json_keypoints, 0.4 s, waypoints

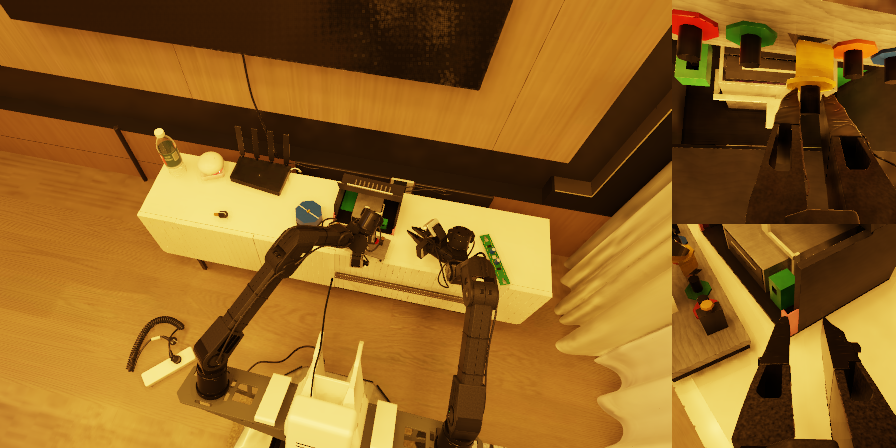R 526 -136 100, 56 76 -32, 80 -60 -1, 15. L 508 39 67, 65 9 -76, -13 99 0, 9. Camera -202 -51 1320, 49 12 -86, 24 -97 1
{"right": {"points": [458.5, -227.2, 138.0, 512.0, -125.2, 100.1, 539.9, -145.9, 99.7]}, "left": {"points": [429.9, 28.1, 158.0, 505.9, 53.0, 67.4, 509.8, 24.2, 67.4]}}

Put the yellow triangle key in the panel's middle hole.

{"right": {"points": [458.5, -227.3, 137.9, 512.0, -125.3, 100.0, 539.8, -146.0, 99.5]}, "left": {"points": [430.1, 21.7, 156.7, 506.0, 45.7, 66.3, 509.4, 26.0, 66.1]}}
